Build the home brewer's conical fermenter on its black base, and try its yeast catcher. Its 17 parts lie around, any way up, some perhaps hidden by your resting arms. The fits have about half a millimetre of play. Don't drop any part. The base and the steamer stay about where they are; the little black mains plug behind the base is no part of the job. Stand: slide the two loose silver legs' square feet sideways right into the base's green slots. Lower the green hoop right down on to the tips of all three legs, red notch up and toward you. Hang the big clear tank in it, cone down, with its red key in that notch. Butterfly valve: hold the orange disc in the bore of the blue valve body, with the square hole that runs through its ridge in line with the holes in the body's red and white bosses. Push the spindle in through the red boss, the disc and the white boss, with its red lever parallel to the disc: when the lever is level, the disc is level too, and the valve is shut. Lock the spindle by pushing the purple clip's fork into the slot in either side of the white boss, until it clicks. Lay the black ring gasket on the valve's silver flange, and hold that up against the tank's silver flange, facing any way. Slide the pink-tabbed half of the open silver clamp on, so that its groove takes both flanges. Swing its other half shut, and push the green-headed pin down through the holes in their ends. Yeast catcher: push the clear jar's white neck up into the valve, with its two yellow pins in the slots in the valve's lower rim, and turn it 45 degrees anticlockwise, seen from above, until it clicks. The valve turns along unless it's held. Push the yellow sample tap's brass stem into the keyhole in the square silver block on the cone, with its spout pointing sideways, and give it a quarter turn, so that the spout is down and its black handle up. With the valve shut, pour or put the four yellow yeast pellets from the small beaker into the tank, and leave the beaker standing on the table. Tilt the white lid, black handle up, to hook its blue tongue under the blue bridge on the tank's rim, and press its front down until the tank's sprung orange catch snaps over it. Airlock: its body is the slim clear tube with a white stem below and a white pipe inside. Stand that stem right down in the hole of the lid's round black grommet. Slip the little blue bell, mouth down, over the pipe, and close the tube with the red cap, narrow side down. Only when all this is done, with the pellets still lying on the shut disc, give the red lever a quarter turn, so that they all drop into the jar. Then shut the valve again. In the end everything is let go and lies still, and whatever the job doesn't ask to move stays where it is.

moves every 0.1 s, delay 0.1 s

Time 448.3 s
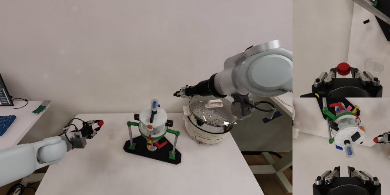C540 R526585356454564562413483454020e626538248 L432655382530544585509587452036e360575260

R514496493507492504500 L523478503515506510490
R514495494508493504500 L523478503515506509490
R513495492508492504500 L523478502515505509490
R513497492507492505500 L522478502515505509490
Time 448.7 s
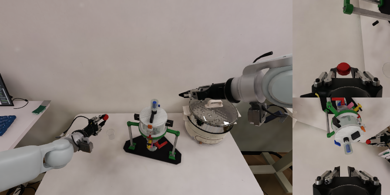C540 R530582353444554562421486440020e631548239 L440645384532528591493596473036e361576263

R514497493507492505500 L524478501515506508490
R514497495507492504500 L522478502516505508490
R515496496507493504500 L522479501516505508490
R514496495507493504500 L522479501516505508490e506511507
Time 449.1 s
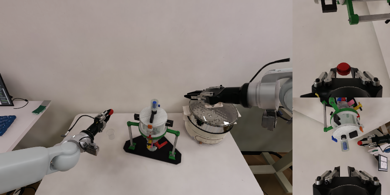C540 R534580350433545559430490429020e634558232 L449636384537510592481598497036e363578267

R514496495507492505500 L521478501516505507490e506512506
R515496495507492505500 L521478500516505506490
R516497496507493504500 L521478500517505507490
R515497495507493504500 L520478499517505507490
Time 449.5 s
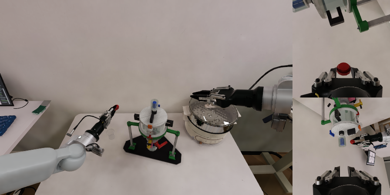C540 R538578347424535554441495420020e635564227 L458626384544492590472593522036e366582270

R514497495507492504500 L520479498516505507490
R514498496507492504500 L520479498516504507490e507512506
R510500499504496502500 L521478498517505507490e507515505
R506503501 L519479498517505506490
